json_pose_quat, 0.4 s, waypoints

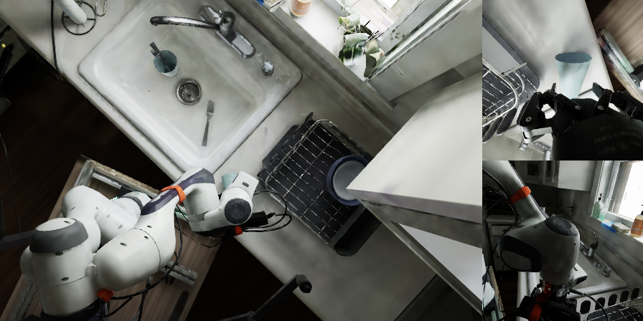R 212 -293 265, 6 8 -99, -65 76 2, 88. Camera 274 -294 1629, 3 2 -100, 42 -91 0
{"arm": {"position": [0.212, -0.293, 0.265], "rotation": [0.045, -0.348, 0.936, 0.029], "gripper": 0.088}}

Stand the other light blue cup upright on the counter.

{"arm": {"position": [0.223, -0.285, 0.219], "rotation": [0.082, -0.361, 0.928, 0.034]}}
